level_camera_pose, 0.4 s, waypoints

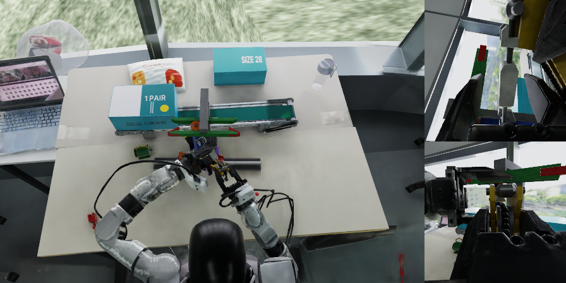R 11 823 322, -51 -30 81, 84 2 54, 28. L -7 805 366, 83 0 55, 8 99 -13, 46. Camera 1063, -1 90 45, 100 2 0
R503706331449470581584502554028 L498701342583500555508599487046

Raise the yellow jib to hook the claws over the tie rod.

R504708329450464579584502554023 L499701341584501554508599487046
